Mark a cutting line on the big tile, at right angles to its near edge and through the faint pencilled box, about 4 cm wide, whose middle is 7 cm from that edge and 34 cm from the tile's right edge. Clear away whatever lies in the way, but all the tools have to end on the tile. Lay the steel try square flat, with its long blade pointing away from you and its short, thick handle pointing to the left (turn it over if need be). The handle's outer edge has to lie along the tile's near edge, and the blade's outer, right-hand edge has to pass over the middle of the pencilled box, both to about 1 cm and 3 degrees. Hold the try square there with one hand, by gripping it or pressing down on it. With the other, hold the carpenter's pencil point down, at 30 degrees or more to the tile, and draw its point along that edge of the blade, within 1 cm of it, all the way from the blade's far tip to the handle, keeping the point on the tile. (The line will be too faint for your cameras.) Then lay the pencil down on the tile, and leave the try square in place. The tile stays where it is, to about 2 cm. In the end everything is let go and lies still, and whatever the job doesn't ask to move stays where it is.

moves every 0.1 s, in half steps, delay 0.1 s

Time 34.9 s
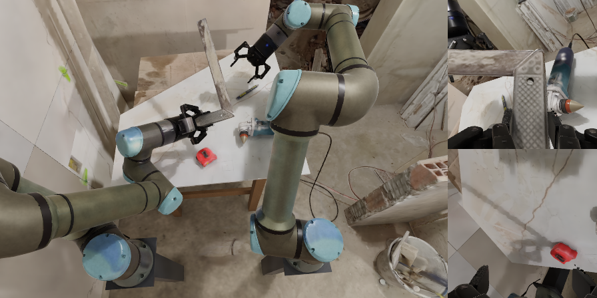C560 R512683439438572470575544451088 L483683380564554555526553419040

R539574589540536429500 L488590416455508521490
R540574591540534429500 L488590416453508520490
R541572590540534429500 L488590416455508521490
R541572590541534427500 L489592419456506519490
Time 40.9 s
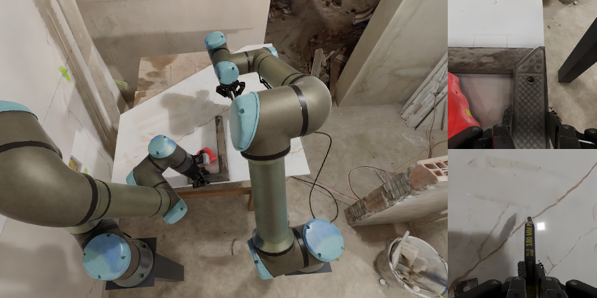C560 R506720435522597491597479509012 L478738350539592504509500400040

R449482421454438527490
R464488444471458521490
R477492463481472515490
R491498484492490507490
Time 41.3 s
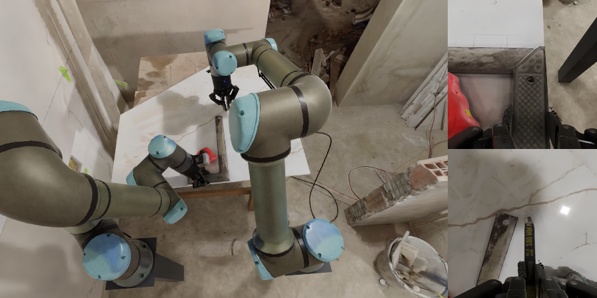C560 R499717424513596475591498541012 L478738350539592504509500400040

R496500491496496503490
hold
hold
hold
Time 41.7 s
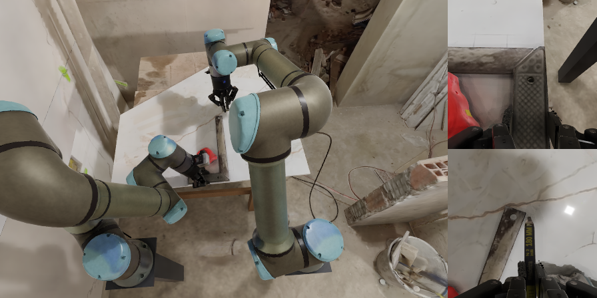C560 R499717423513596474590500543012 L478738350539592504509500400040

hold
R502516501
R504530502
R504538502
R504536500
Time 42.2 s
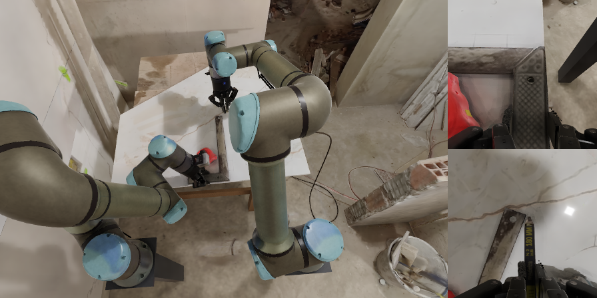C560 R499721423513596474590500543012 L478738350539592504509500400040

R505524496494500499490
R506516489490500497490
R505508478488500496490
R505506469493500496490
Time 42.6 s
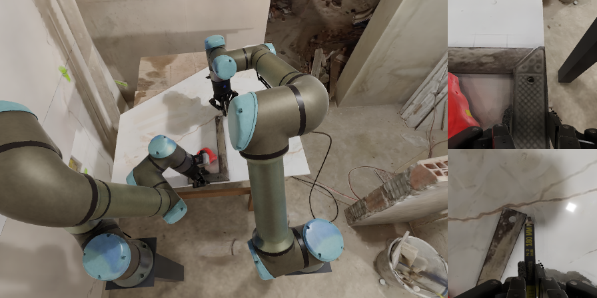C560 R499723421514594470590501543012 L478738350539592504509500400040

R506504460495500497490
R505502457495500497490
R506500460
R504500459495500497490
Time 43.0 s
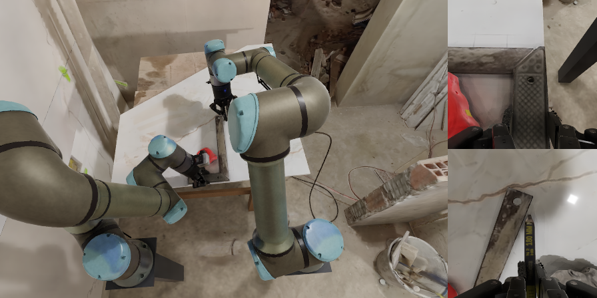C560 R500724414516593466590500543012 L478738350539592504509500400040

R505500457
R505502457495500497490
R506502458
R506500460495500497490
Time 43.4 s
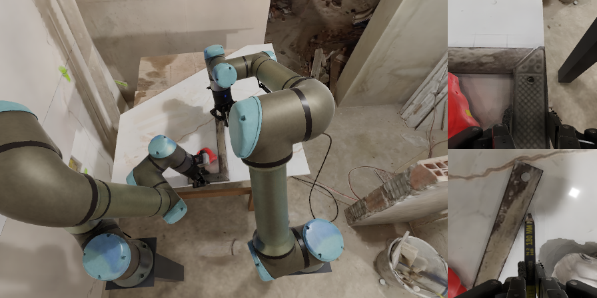C560 R501724406517592464590500543012 L478738350539592504509500400040

R504500459
R504500459495500497490
R505502457495500497490
R505502457495500497490
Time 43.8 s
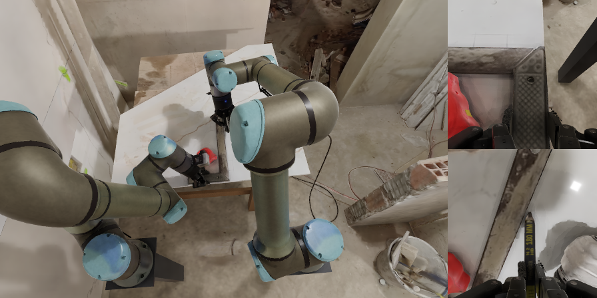C560 R502724398518590461590500543012 L478738350539592504509500400040

R505502457495500497490
R504500459
R506500460495500497490
R506500460
